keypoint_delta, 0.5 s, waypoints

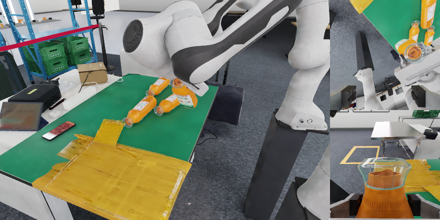R 64 336 777, -28 71 -65, -91 1 41, 62. L 83 242 622, 54 56 63, -55 -33 77, 78. Camera 639, 0 51 86, 100 0 0

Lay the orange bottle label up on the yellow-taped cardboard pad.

R526498536455410461527410422 L491533529458435528512409575
